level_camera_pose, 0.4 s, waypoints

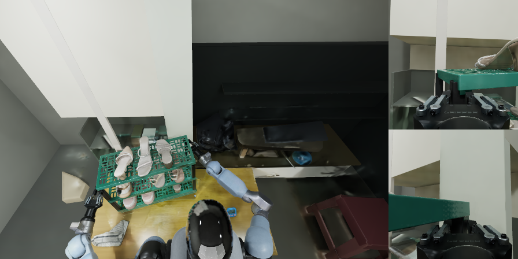R -72 946 801, -68 -16 72, 73 -1 68, 28. L -571 965 447, -1 -7 100, 100 -3 0, 25. Camera 1394, 0 72 69, 100 0 0
R482736450432484572573499568028 L357741362499493600600497500025

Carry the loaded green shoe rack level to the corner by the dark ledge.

R482734450432484572573499568000 L357737362499493600600497500000
